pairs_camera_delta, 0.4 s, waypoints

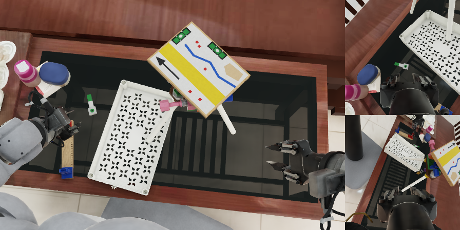R 225 92 888, -44 -6 90, -16 -98 -14, 34. L -286 7 1134, 19 -17 97, 54 84 4, 39. Camera 1193, 0 -29 -96

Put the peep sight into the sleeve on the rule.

R: position x=+0 y=+0 z=+0 grip=+1 | L: position x=+14 y=-10 z=+20 rotation rx=-5.8 ry=+0.8 rz=-30.3 grip=+1
